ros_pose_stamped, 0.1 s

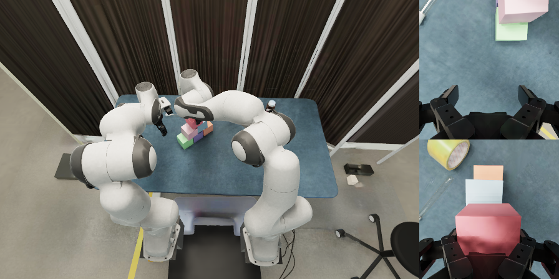R 544 114 199, 1 1 -100, -77 -63 -1, 68. L 473 294 189, 0 0 -100, -78 -63 0, 85. Camera -195 -17 1216, 51 3 -86, 4 -100 -2
right_pose: {position: {x: 0.5438, y: 0.1141, z: 0.1988}, orientation: {x: -0.904, y: 0.428, z: -0.002, w: 0.006}}
right_gripper: {position: 0.0677}
left_pose: {position: {x: 0.4732, y: 0.2936, z: 0.1889}, orientation: {x: -0.903, y: 0.430, z: 0.000, w: 0.000}}
left_gripper: {position: 0.0849}

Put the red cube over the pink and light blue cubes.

right_pose: {position: {x: 0.5479, y: 0.1164, z: 0.1950}, orientation: {x: -0.904, y: 0.427, z: 0.003, w: -0.002}}
right_gripper: {position: 0.0278}
left_pose: {position: {x: 0.4731, y: 0.2935, z: 0.1890}, orientation: {x: -0.903, y: 0.430, z: 0.000, w: 0.000}}
left_gripper: {position: 0.0850}
